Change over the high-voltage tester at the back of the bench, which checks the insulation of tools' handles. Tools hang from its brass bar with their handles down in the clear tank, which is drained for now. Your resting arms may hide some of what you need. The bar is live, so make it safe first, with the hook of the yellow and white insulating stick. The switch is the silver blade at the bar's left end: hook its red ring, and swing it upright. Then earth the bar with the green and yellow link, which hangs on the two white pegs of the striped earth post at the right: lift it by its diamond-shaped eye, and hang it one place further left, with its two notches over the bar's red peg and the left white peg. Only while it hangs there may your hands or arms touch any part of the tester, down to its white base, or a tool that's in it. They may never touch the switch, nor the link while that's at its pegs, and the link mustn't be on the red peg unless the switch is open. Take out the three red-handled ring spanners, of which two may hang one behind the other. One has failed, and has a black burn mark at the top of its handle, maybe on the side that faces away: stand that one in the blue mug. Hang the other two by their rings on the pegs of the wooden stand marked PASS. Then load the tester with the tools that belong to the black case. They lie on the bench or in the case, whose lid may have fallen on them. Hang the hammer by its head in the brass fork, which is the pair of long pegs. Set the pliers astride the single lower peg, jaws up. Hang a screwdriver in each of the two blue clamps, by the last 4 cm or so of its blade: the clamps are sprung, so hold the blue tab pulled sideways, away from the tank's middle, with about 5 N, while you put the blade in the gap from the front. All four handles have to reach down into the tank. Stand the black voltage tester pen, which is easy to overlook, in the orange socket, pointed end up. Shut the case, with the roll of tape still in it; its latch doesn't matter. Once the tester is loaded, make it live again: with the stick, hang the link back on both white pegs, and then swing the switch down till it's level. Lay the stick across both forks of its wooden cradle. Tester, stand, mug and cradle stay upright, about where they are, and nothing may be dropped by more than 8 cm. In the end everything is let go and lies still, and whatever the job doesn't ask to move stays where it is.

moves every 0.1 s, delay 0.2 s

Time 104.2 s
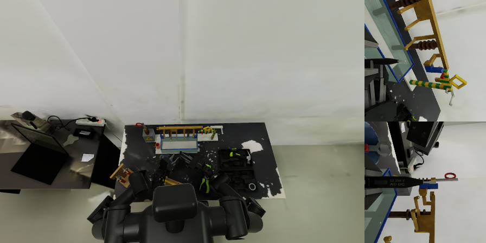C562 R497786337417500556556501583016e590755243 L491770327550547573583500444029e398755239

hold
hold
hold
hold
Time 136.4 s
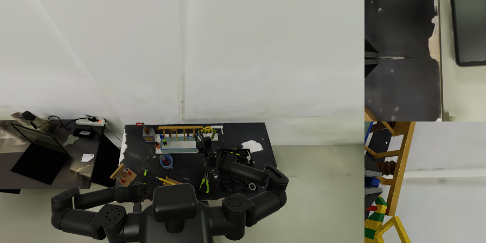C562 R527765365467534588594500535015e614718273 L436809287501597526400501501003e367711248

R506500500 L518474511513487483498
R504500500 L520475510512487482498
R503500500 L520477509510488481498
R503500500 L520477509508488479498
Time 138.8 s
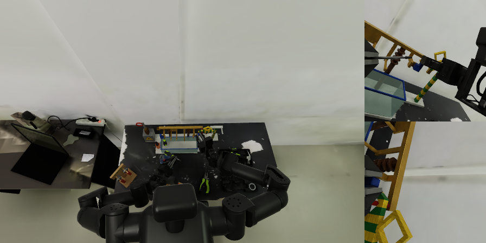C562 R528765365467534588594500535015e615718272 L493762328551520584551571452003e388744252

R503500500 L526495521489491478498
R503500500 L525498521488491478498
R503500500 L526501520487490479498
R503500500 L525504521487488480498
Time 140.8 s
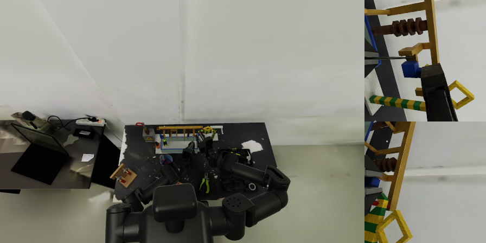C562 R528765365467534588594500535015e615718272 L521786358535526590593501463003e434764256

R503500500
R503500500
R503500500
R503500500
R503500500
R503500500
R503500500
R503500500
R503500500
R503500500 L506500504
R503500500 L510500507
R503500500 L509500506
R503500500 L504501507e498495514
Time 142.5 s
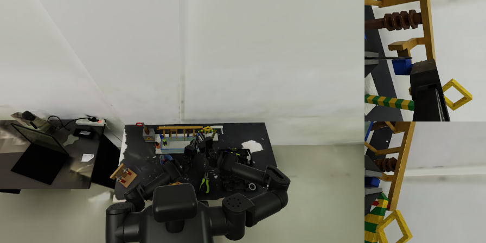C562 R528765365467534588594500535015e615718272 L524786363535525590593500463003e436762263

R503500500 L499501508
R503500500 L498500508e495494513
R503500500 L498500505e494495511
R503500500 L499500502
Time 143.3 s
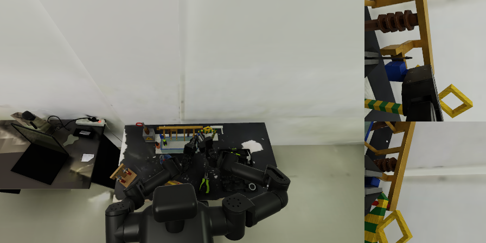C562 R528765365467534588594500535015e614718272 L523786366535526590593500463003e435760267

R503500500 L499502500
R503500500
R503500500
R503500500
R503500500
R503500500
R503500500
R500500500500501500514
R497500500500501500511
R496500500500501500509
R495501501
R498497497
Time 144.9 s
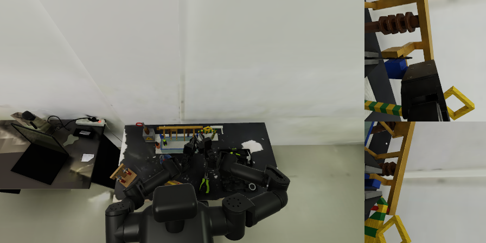C562 R527763362468534588594500534025e615717272 L523786366535525590593500464003e435760267

R505493492
R503496496
R503498499
R502500500
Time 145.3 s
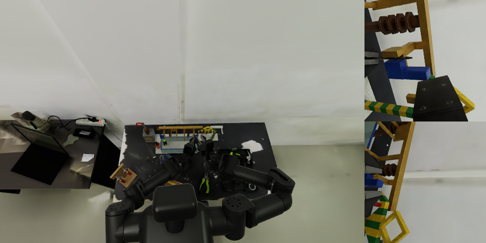C562 R528760358468534588594500534025e617714269 L523786366535525590593500464003e435760267

hold
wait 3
R501500501500500500540 L500500500500501500522
R501500501500500500540 L500500500500501500522
R501500500500500500533 L499499501500500500516
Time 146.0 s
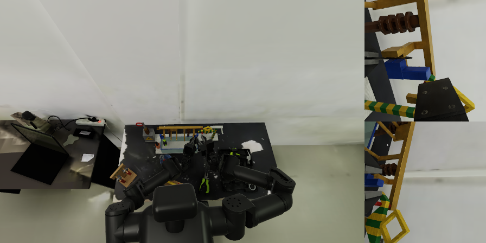C562 R529760358468534588594500534046e617714269 L524786366536526590593500462013e435760267

R501500500500500500515 L497499502
R501500500500500500506 L497499502
L497499502
L496499502
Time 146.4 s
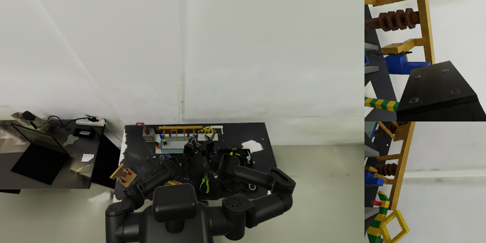C562 R529760358468534588594500534070e617714269 L524786366537526589592500462023e434760266

L497499502
L497500502
L489493482
L481487462
L476480458498500501500
L474472464497501501500
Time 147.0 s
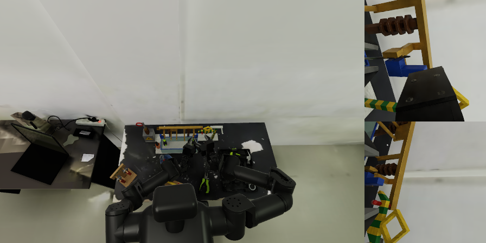C562 R529760358468534588594500534070e618713269 L520783359536525590593501463023e428761264

R504513486490502501500 L470461475498501501500
R507526471481504502500 L467460479498500501500
R508530463478505502500 L463464484499500501500
R507531462478505502500 L461472487498500502500
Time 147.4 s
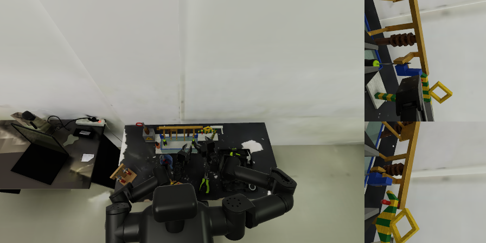C562 R531767351471549582595508529070e619712267 L508769345537531588592500461023e412758258

R507532462478506501500 L454483492498500503500
R508532462478507500500 L451490496498500502500
R507532462478507500500 L446502500498500502500e459479478
R507532462478507500500 L445506503498500502500e460476476
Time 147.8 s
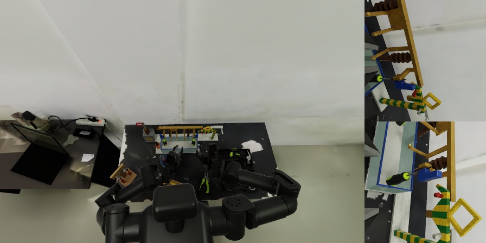C562 R535780336477572565597517515070e620710265 L490763341538536586591501459023e397751252

R508532462478508499500 L446515506497499503500
R508531462478509498500 L450519509498500503500
R507532462479509498500 L455528512497500503500
R507532462479509498500 L457533515497499503500
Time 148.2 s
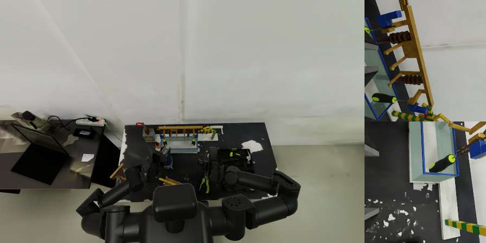C562 R538791323485588544598518499070e620711265 L473768343538539584591502458023e385744246

R507532462479510496500 L463538518497499503500
R507531464480510495500e493520499 L466542520497500503500
R505527468483509496500e493519498 L471539518497500503500
R505524472485508497500 L475535516498500503500
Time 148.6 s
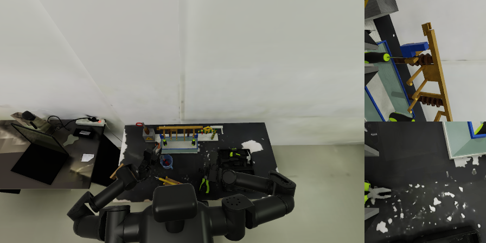C562 R542804307495598518598509480070e618716265 L459782349538544582590503457023e381739244

R504517480489506497500 L483524513e507508500
R503513484492504497500 L487518510499499501500e506507499
R501507491496502499500 L492508506
R500503496 L495502503
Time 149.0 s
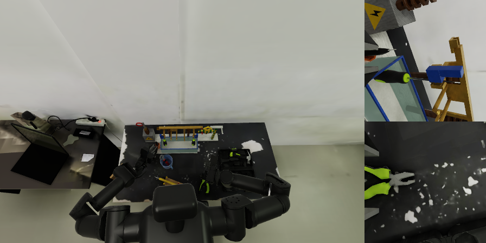C562 R544811299500600502595500470070e616720265 L452794354537547580590504456023e382741244

L498498502
L498498502
L498498502
L498499502
L498499502
hold
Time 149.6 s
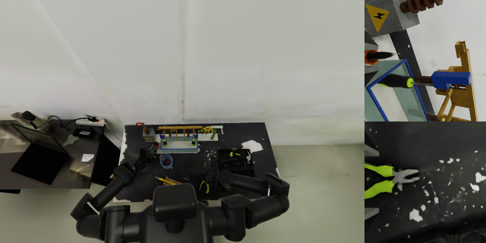C562 R544811298500600501595500470070e615722266 L451794354537547580590504457023e383741244

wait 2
R496510502
R494518503500499500500
R494515501
R497512500
R498512500
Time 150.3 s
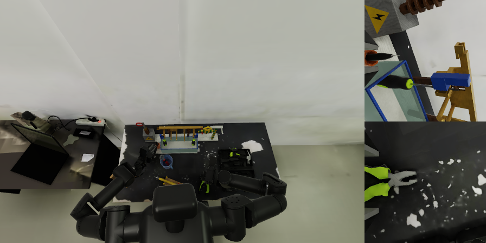C562 R543816299500600500595500470070e614724266 L451794354536547580590504457023e382741244

R499511499
R499507499
R499505500
R498506500
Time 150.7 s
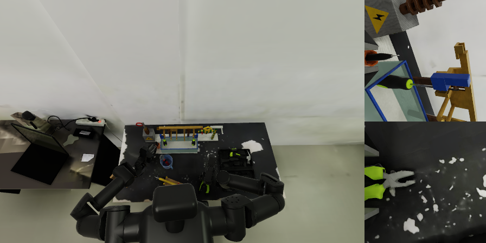C562 R543820299500600500595500470070e613726267 L451794354536547580590504457023e382741244

R499507500
R499508499
R499508499
R498505499
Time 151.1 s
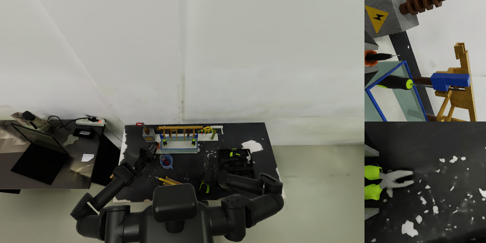C562 R543823299500600501595500470070e612727267 L451794354536547580590504457023e382741244

R498501500
hold
hold
R499500500500499500460
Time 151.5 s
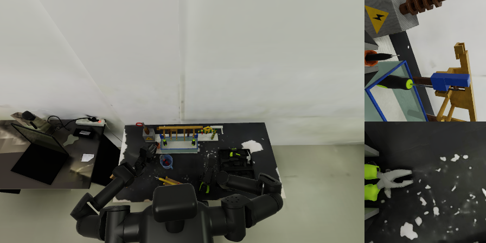C562 R543824299500600500595500470070e611728267 L451794354536547580590504457023e382741244

R499500500500499500460
R499500501500500500460
R499500501500500500460
R499499501500500500460
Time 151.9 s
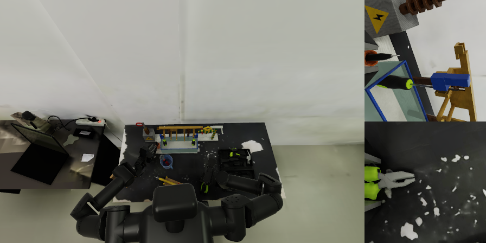C562 R542824298501600500596500471052e611728267 L451794354536547580590504457023e382741244

R499499501500500500460
hold
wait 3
R499484501 L491487488499496499523
R500468501 L482475475498492499523
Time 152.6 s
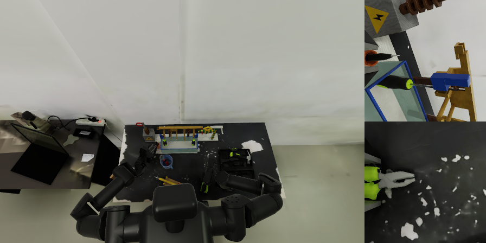C562 R542824298501600500596499471052e612727267 L451794354536547580590504457023e381739243

R498461510506499501490 L480470469497492499515
R496462516510498501490 L483472469497493499500
R491463525517495501490 L485475474498493499500
R488464535524494501490 L487480476498494499500
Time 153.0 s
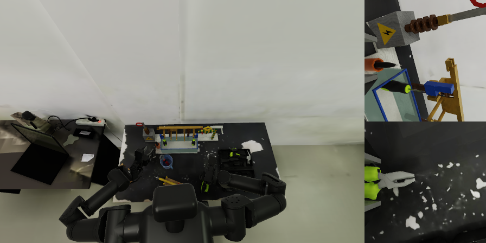C562 R541809302500600509596502473052e614723266 L441781343526549583595501470045e373728237

R486465537525494502490 L491486482499496499500
R486466535525494501490 L494490486499497500500
R486467536525495500490 L497497491
R484469534524495500490 L500500496
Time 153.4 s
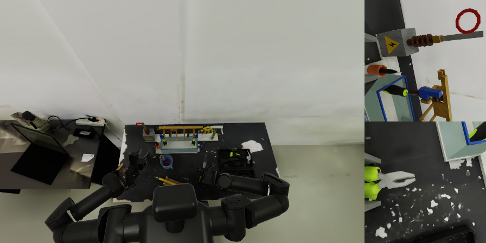C562 R536795318497589545598511485052e615722266 L437776337521550584597500475045e368719235

R482470533524495499490 L501501498
R481471534525495498490 L501501498
R479472535525495498490 L501501498
R479473536525496498490e484522504
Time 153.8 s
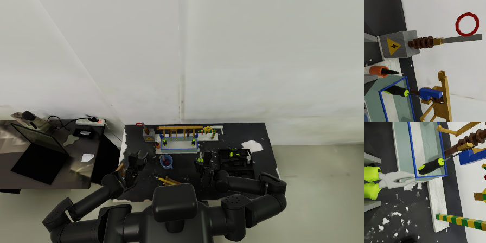C562 R529784331494571571599513495052e612726268 L437775337521550584597500476045e368718235

R478474536525497498490e481525504
R478476535524497497490
R477477535524498497490
R476477535525498497490
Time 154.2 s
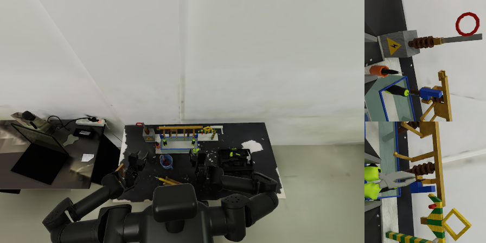C562 R520772345491541591599509505052e605734271 L438775337521550584597500476045e368718235

R474491524522499497490
R473504515520500497490
R477512507514499497490e470526496
R483513503509499498490e477521493
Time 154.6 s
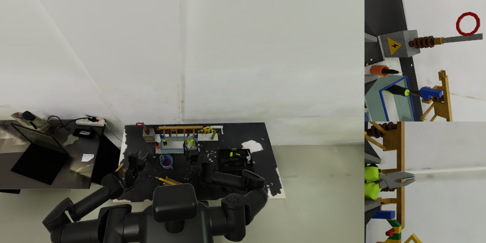C562 R510767356491508599600503509052e595743274 L438776337521550584597500476045e368718235

R494507502504501499490
R498502501
hold
hold
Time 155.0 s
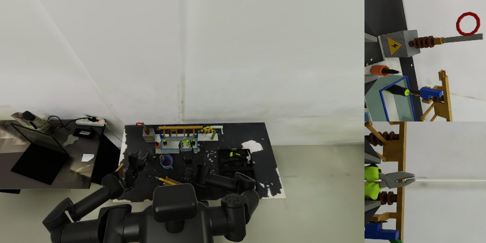C562 R506770357491501600600500509052e587749273 L438776337521550584597500476045e368718235

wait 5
R499502514
R498504529
R498506532
R499508526
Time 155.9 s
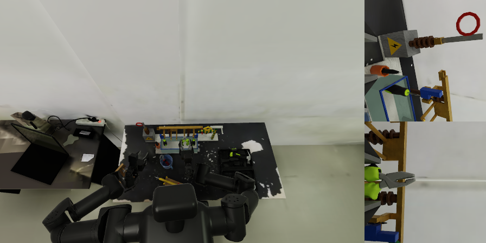C562 R505772362490501600600499510052e586749274 L438776337521550584597500476045e368718235

R499508514
R499509506
R499512503
R499514501e491508493
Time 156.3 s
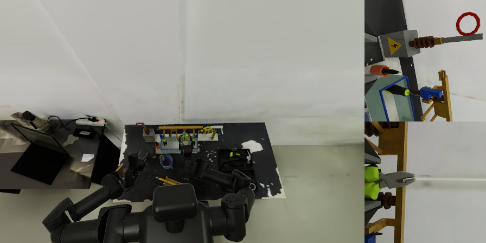C562 R505775369491500600600500509052e581751276 L438776337521550584597500476045e368718235

R499511500e493507493
R500509500
R500507500
R499507500
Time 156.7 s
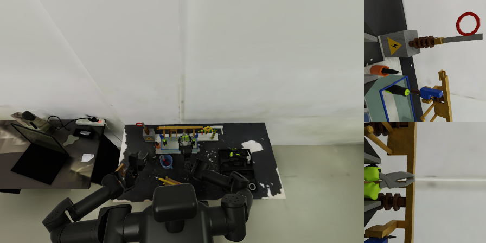C562 R505780369491501600600500509052e579753275 L438776337521550584597500476045e368718235

R498507500
R498507500
R498505499
R499503499
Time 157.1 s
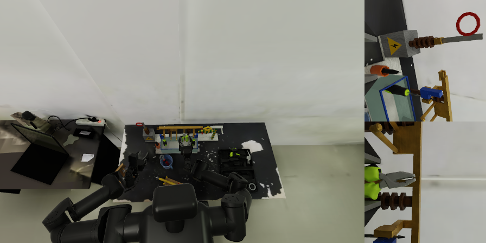C562 R505782370491500600600500509052e578753274 L438776337521550584597500476045e368718235

R499501499
hold
hold
hold
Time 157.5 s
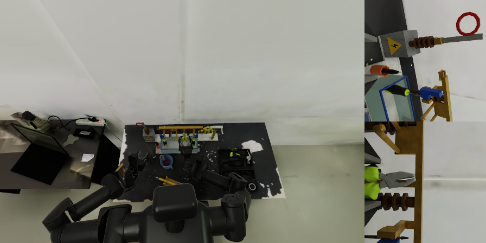C562 R505783370491500600600500509052e577754274 L438776337521550584597500476045e368718235

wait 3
R500501499500500501514
R500501499500500501512
R499501500500500500510
hold
hold
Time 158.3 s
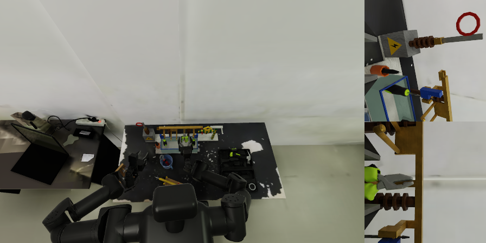C562 R505783369491500600600501509062e577754274 L438776337521550584597500476045e368718235

hold
hold
R503500478
R505500456
R515507459490499500500
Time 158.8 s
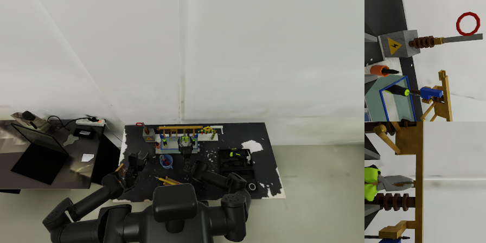C562 R505782364492499600600500508062e581753272 L438776337521550584597500476045e368718235

R524510473482500501500
R533505487479501502500e541479487
R535505493476500502500e539475490
R538503496476502503500
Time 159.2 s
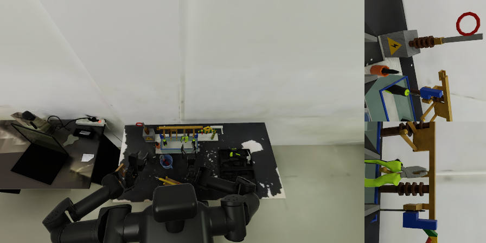C562 R514787354491522597600503508062e592748267 L438776337521550584597500476045e368718235

R538501497478504505500
R536501497478504505500
R537501498478504505500
R537500499480507506500
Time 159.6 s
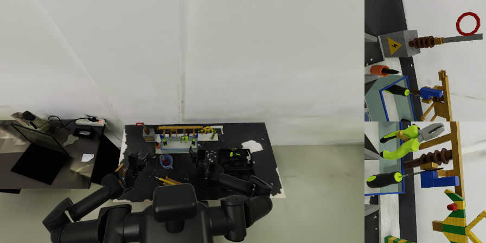C562 R529791352493555583599511502062e605738265 L438776337521550584597500476045e368718235

R538500499480509507500
R538502498480510507500
R539501500482511506500e512482497
R538502499483514506500e508487496
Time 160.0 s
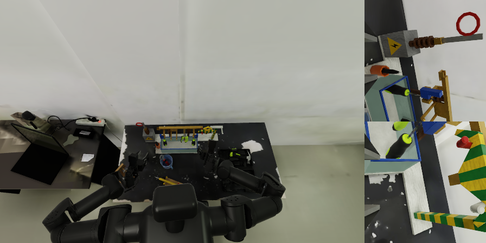C562 R543793349494579561597519485062e612727266 L438776337521550584597500476045e368718235

R539504498483516507500
R539505497484517506500
R541505498485518505500
R539504499487520505500
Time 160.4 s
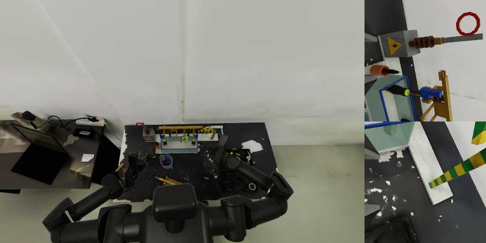C562 R558796347496592540589521460062e616722265 L438776337521550584597500476045e368718235

R540504499488522505500
R539505497489522504500
R540506496490523503500
R539506496491524503500
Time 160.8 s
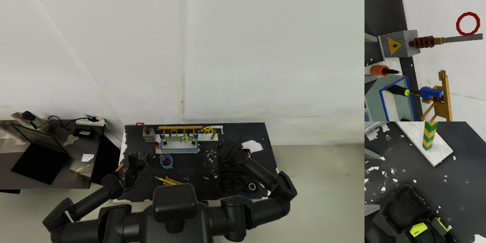C562 R573798346498597522571517432062e617719264 L438776337521550584597500476045e368718235

R539506495491524503500
R539506495493524502500
R539506496494525501500e500504495
R538506495494525501500e499506495
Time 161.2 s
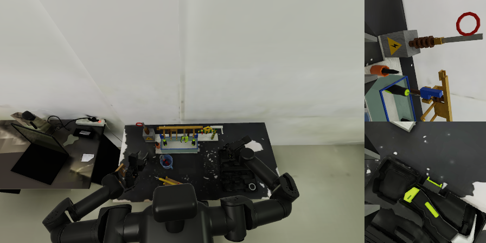C562 R588801344499599510543510410062e618718263 L438776337521550584597500476045e368718235

R536507495495525502500
R537507495496525501500
R537506495497525500500
R532505496498523500500
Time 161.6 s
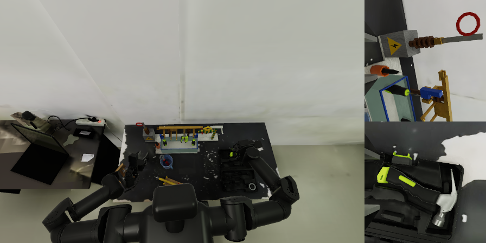C562 R603804343500600503508503400062e618719262 L438776337521550584597500476045e368718235

R528505496498520500500
R520504497499515500500
R515502498499511500500e496511497
R507501500500505501500e496510497
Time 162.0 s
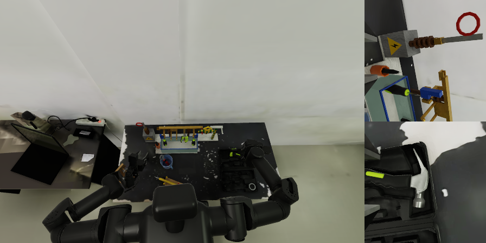C562 R615806341501600500479500402062e617721261 L438776337521550584597500476045e368718235

R502501500
hold
hold
hold
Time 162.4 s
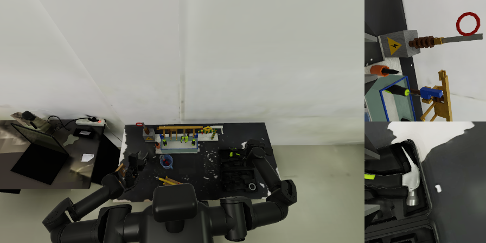C562 R616806341500600500476500403062e616723261 L438776337521550584597500476045e368718235

R503504499501499506470
R506508499502498512470
R513509498503499513479
R513509498503499513494e493515496
